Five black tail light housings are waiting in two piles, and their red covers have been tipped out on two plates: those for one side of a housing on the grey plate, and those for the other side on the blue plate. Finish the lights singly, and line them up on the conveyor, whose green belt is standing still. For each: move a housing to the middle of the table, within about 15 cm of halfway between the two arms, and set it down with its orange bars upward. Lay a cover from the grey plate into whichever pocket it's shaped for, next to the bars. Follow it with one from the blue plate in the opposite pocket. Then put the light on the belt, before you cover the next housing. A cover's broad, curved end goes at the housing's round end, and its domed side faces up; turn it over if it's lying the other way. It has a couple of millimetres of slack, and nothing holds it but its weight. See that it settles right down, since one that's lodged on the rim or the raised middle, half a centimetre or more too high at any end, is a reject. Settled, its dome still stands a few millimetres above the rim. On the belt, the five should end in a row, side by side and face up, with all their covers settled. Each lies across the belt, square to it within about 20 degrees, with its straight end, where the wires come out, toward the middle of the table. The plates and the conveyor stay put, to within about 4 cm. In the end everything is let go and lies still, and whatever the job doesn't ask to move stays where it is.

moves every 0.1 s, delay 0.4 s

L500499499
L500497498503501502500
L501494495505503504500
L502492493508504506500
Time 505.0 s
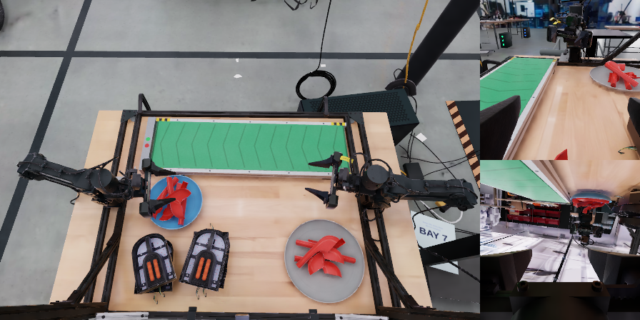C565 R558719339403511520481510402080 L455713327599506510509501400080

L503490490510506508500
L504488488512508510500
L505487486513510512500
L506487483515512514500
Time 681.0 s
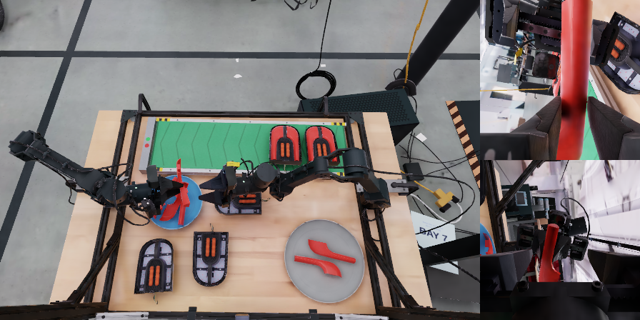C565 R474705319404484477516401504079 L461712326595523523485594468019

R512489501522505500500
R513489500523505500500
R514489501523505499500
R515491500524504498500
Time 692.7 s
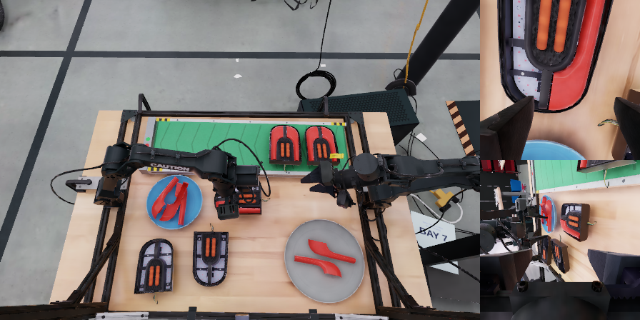C565 R553709327413550501550587499079 L491729324510599495519493402059

L441506513498476501500
L442510510499477501500
L446513508499478501500
L451516505499480501500
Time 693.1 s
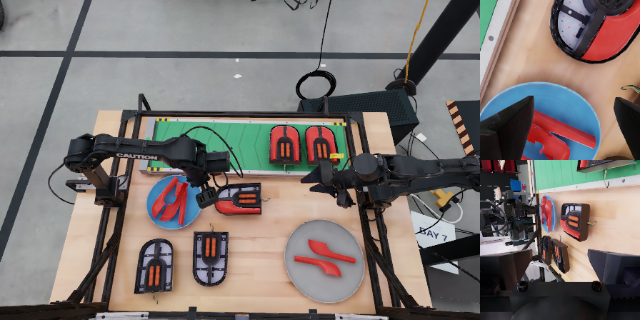C565 R553709327413550501550587499079 L469726331509600497549493413059

L458517503499483501500
L467515502499486501500
L475512502500489501500
L486507501500494500500
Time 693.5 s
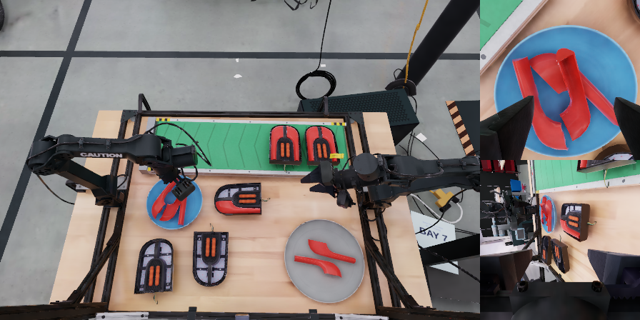C565 R553709327413550501550587499079 L447730335508600498574493433059

L494503500
hold
hold
hold
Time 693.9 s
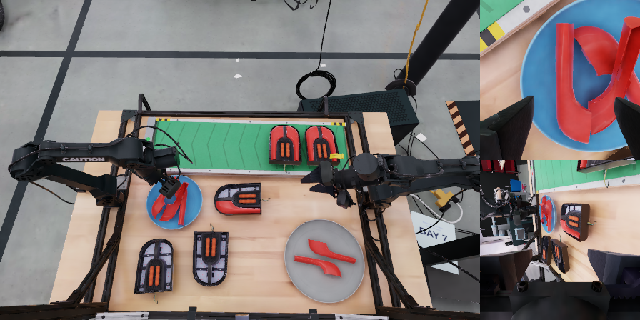C565 R553709327413550501550587499079 L437735335507600499583493445059

hold
L501506500501500500495
L501512500501500499495
L501513500501499499492
L501512501500499499492
L501514500501500499492
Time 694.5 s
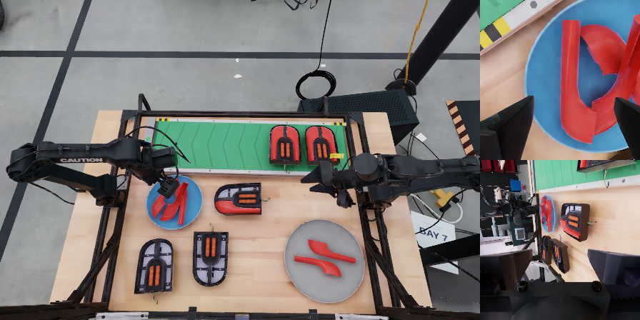C565 R553709327413550501550587499079 L437736335508600499583493444058

L501513500501500499492
L501512500500500499492
L501513501500499500492
L502513500500500500494
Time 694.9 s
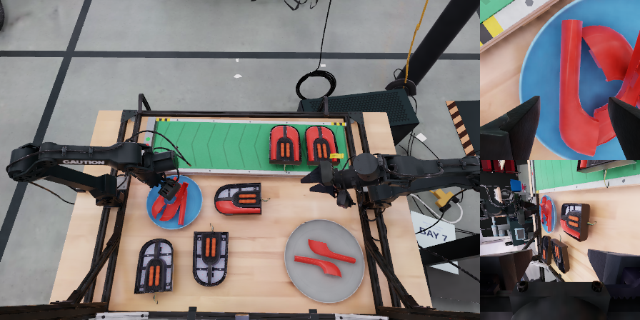C565 R553709327413550501550587499079 L437741335510600500583492445047

L501514500
L501509501
L501505500
L501503500
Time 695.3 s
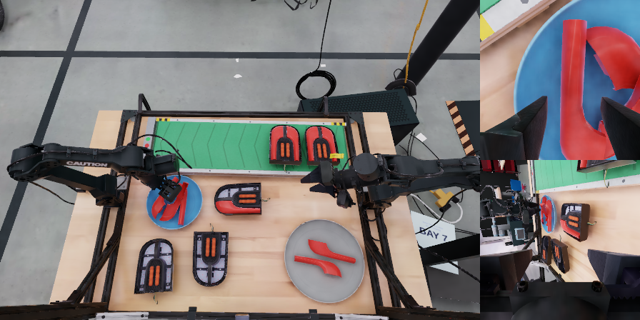C565 R553709327413550501550587499079 L437746335510599501583492445037

L499503500
L500503500
L500503500
L500502500500500500495
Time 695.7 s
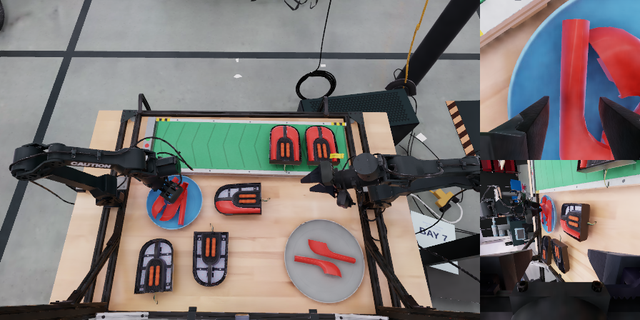C565 R553709327413550501550587499079 L438749335510599501583492445036

L499501499500500501495
L500500500500500500492
L500500500500500500492
L500500500500500500492
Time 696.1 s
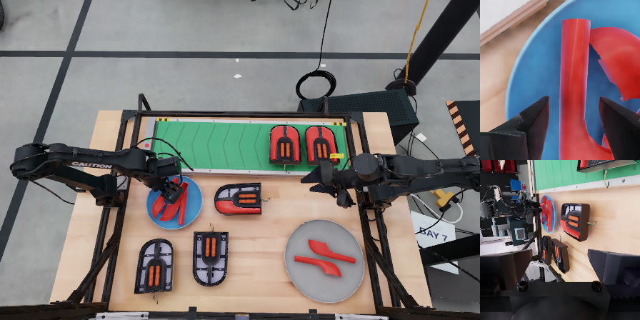C565 R553709327413550501550587499079 L438749335510599501583492445035

L500500500500500500492
L500500500500500500492
L500500500500500500492
L500500500500500500492
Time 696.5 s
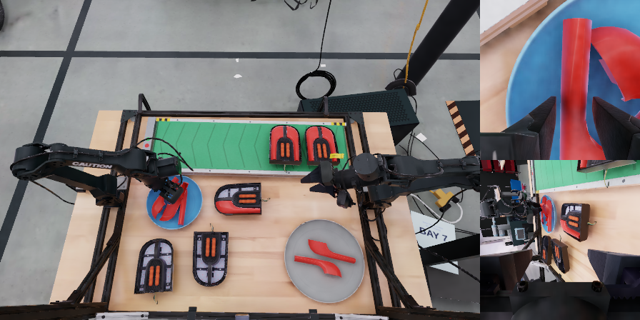C565 R553709327413550501550587499079 L438750335510599501583492445024

L500500500500500500495
L500500500500500500495
L500497500500500500506
L500494500
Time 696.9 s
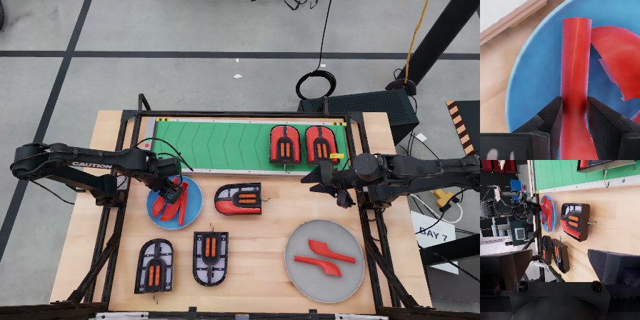C565 R553709327413550501550587499079 L438750335510599501583492445018

L500493500
L500492500
L500480500
L500468500
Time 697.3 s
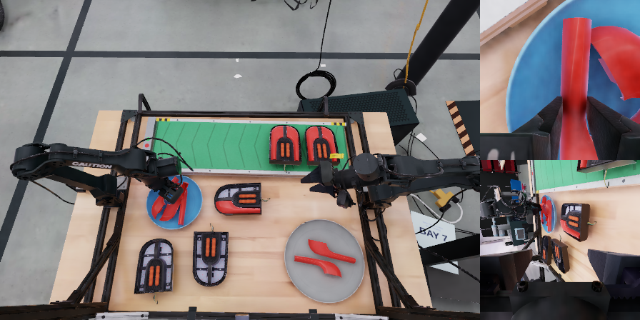C565 R553709327413550501550587499079 L438749335510599501583492445018

L500464500
L500464500
L500478500
L500492500
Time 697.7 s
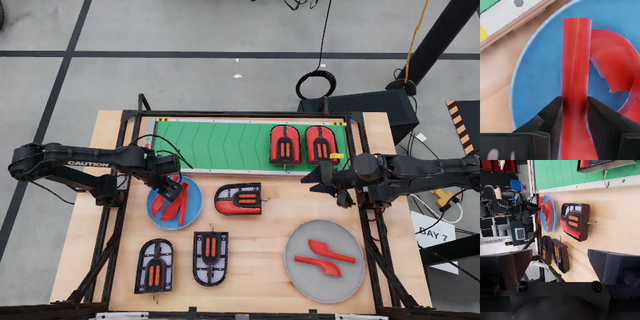C565 R553709327413550501550587499079 L438741335510599501583492445018

hold
hold
hold
L503499500500501500500
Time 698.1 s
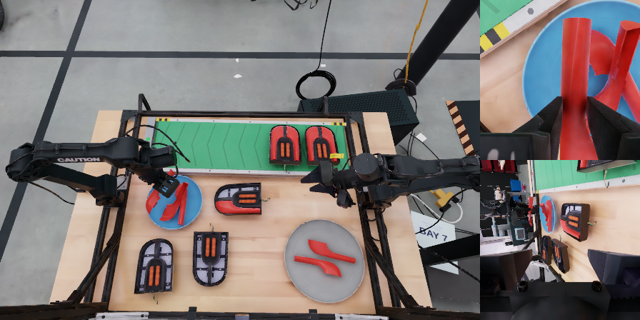C565 R553709327413550501550587499079 L438732335510599501583492445018

L511496502501505500500
L523491503502510500500
L535488504502515499500
L545488505503518499500
L553490506504521499500
L560494505505524499500
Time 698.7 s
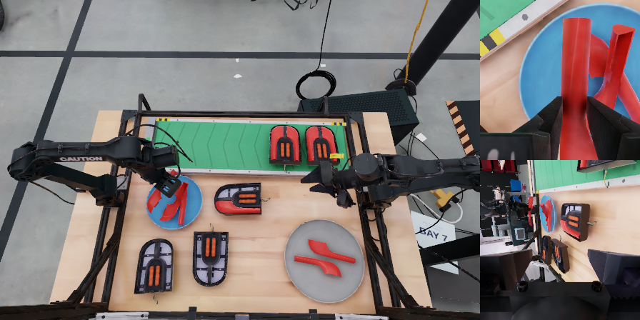C565 R553709327413550501550587499079 L442730336510599501579493439018

L564499505505526500500
L566505503505526500500
L565510503505525499500
L562515502505524499500
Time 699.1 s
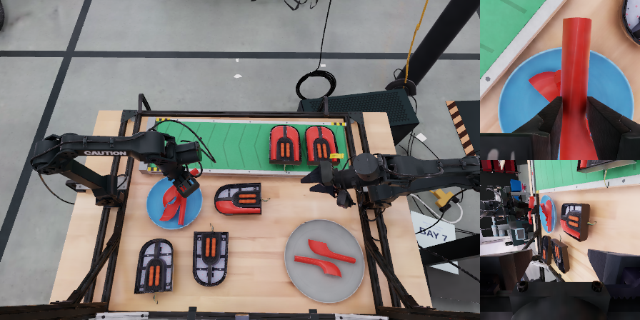C565 R553709327413550501550587499079 L463727338512599502559495419018

L556518500505523500500
L548520500504520500500
L538520499503517500500
L528516498503513500500
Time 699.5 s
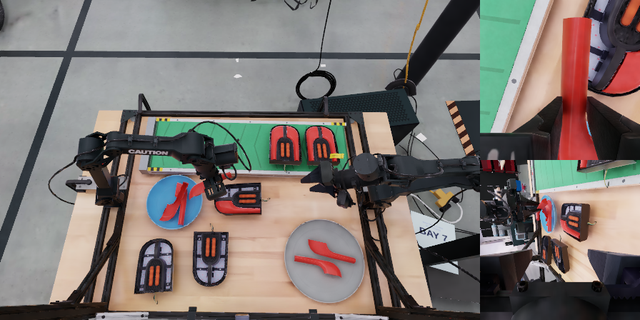C565 R553709327413550501550587499079 L489731339513599504527500404018

L517510499502508500500
L507504499501503500500
hold
hold
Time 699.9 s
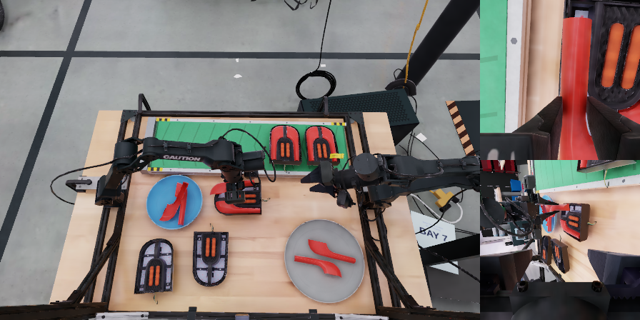C565 R553709327413550501550587499079 L504740339514599505503504400018

hold
hold
hold
L499506500501499501500
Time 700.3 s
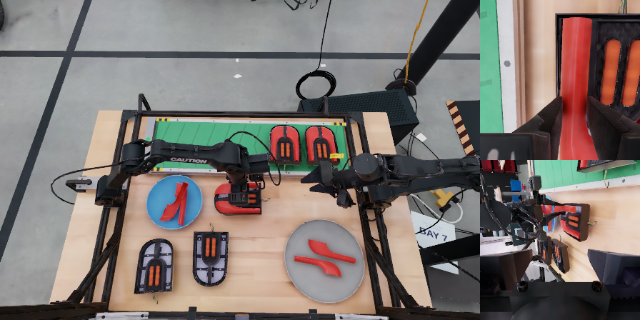C565 R553709327413550501550587499079 L506741338514599505500505400018

L499511501502498502500
L499511500
L500507500
L501505499
L500505500
L500505500
L500506500
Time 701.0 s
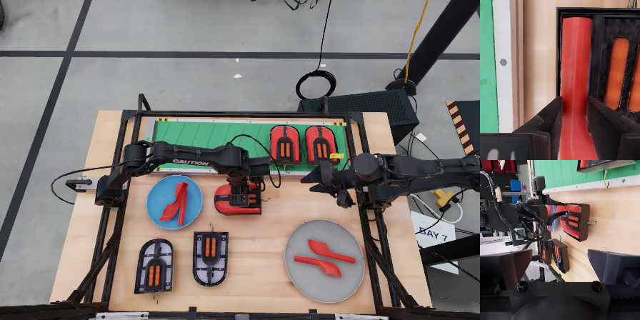C565 R553709327413550501550587499079 L506744338513599507502507400018

L501505500
L502505500
L503502500
L504501500
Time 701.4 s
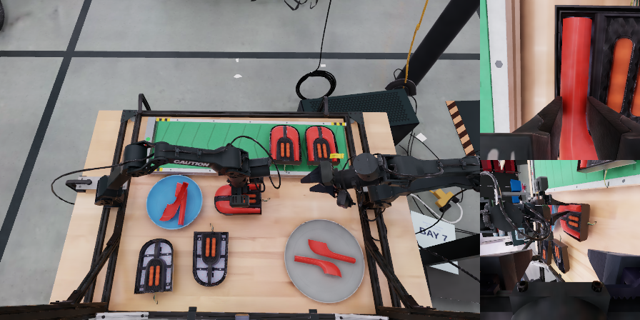C565 R553709327413550501550587499079 L506746338513599507502507400018

L503500500
hold
L500500500500500500514
L500500500500500500508
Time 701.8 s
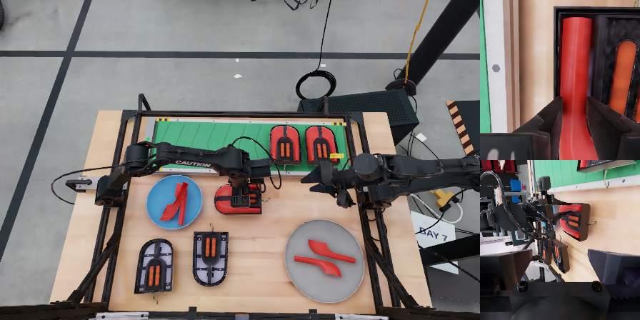C565 R553709327413550501550587499079 L507747339513599507502507400018

hold
hold
hold
hold
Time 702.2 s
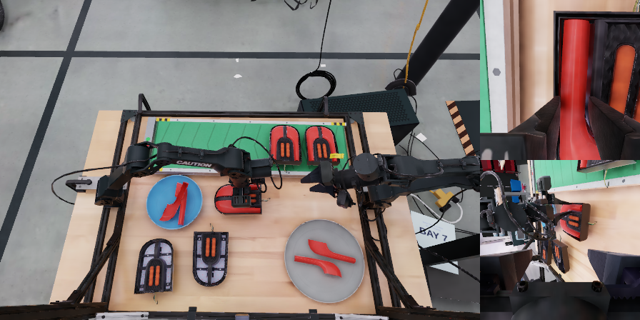C565 R553709327413550501550587499079 L507747339513599507502507400027

hold
L500495500
L499490500
L500487500
L500487500
L500476500500500500540
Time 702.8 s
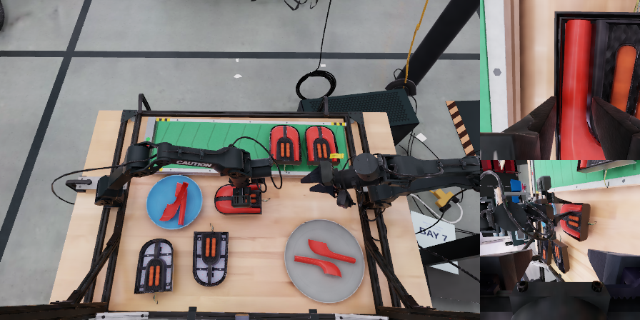C565 R553709327413550501550587499079 L507747339513599507502507400026

L499467500500500500540
L499476500500501500532
L499492500500500500513
hold
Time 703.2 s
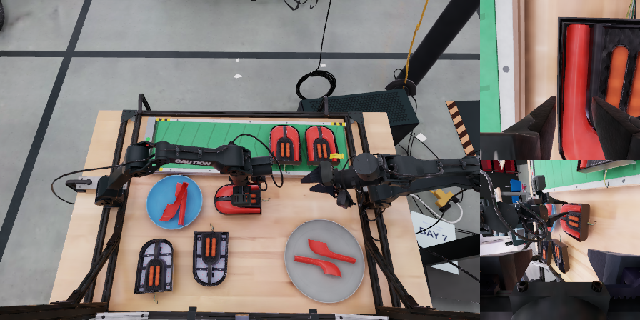C565 R553709327413550501550587499079 L508741339513599507502507400038

hold
hold
hold
L499500497500502500500
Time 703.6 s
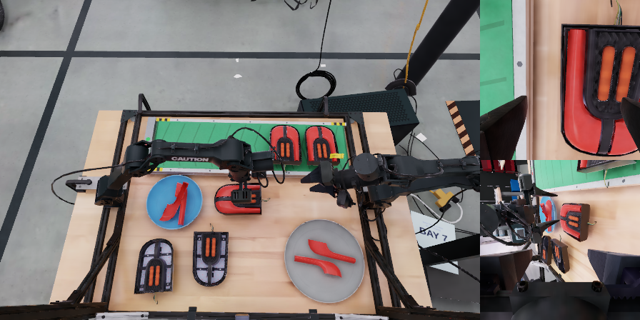C565 R553709327413550501550587499079 L507734339513599507502507400070

L498501488500508501500
L496502477501516502500
L494502467501524502500
L490503458501530503500
L486504452501534503500
L482504448502538504500
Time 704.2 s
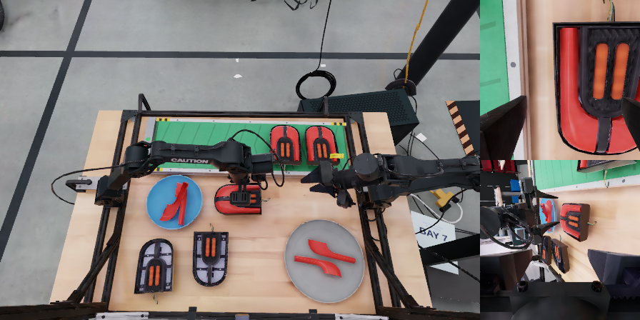C565 R553709327413550501550587499079 L507735334512599506491507401070

L478505447502541504500
L475504448501542503500
L473505450501541503500
L472505454501539503500
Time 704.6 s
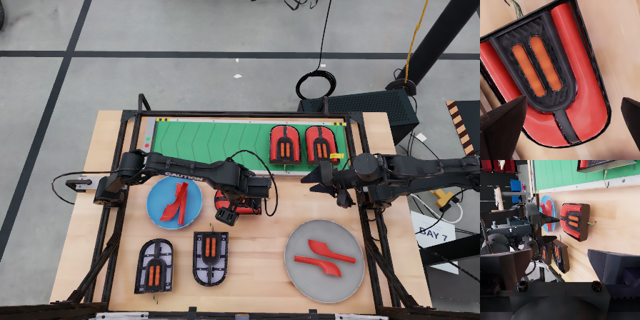C565 R553709327413550501550587499079 L501737316509600502447507415070

L472504459501537502500
L473503465500533502500
L477503472500527502500
L482502480500520501500
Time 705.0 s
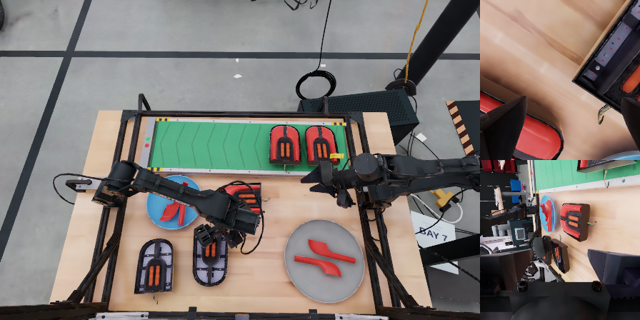C565 R553709327413550501550587499079 L490738296504600499409503458070

L489501489500512500500
L495501496500505501500
hold
hold
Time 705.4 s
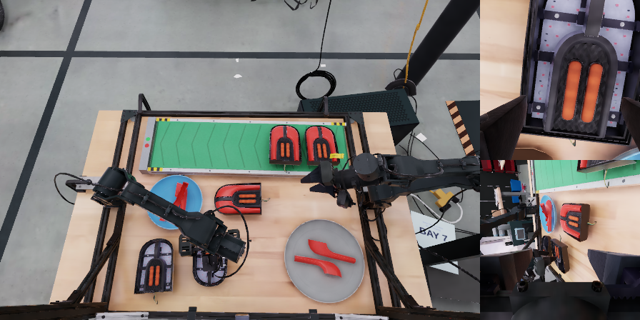C565 R553709327413550501550587499079 L481740284500600497400500496070

hold
hold
R498501500
R493503501
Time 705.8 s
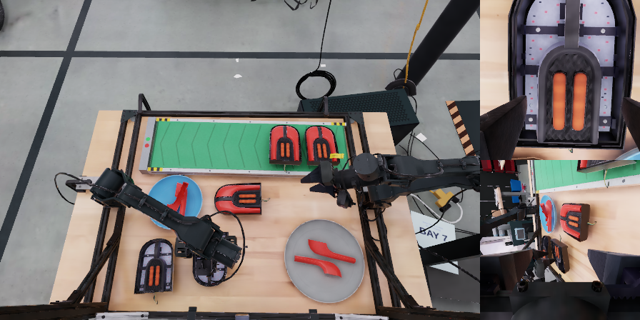C565 R553709327413550501550587499079 L480740283500600497400500500070

R486505500
R479507500
R474511499
R470516499
R468520500
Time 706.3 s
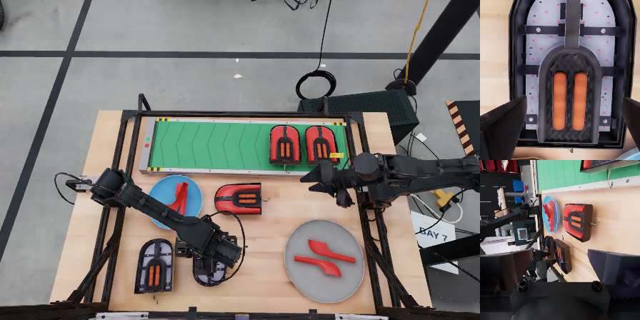C565 R551708327412548501548588499079 L480740283500600497400500500070

R468523500
R469526501
R472529501
R475532501
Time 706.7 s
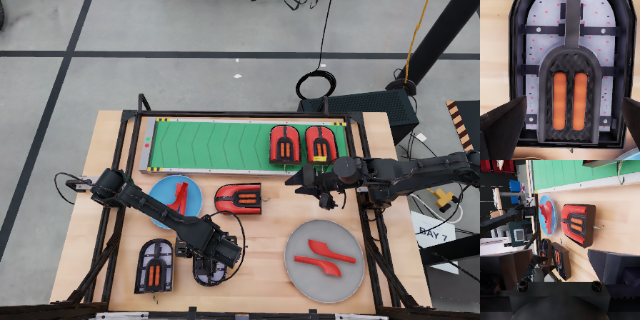C565 R539716327413550501550587499079 L480740283500600497400500500070

R479533500
R482531501
R486529501
R490527501501500500500
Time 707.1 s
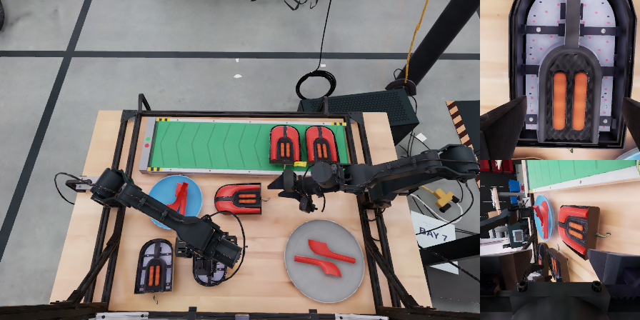C565 R528727328414550501550586499079 L480740283500600497400500500070

R494522501
R496516500
R498510500
R500505501
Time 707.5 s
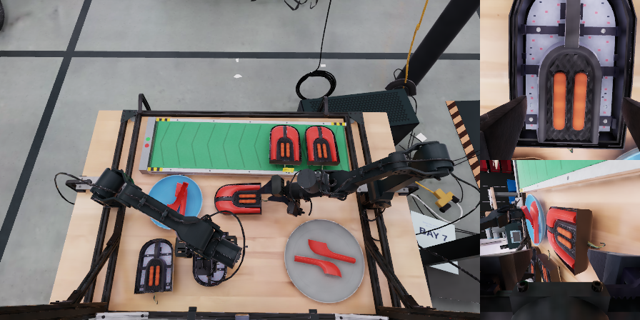C565 R523739328414550501550586499079 L480740283500600497400500500070

hold
hold
hold
hold
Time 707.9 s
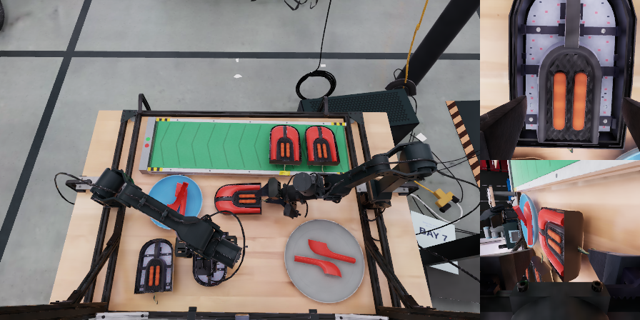C565 R521743328413550501550587500079 L480740283500600497400500500070

R494506500
R488512500
R487508500
R490502500
R492499500
R493500500
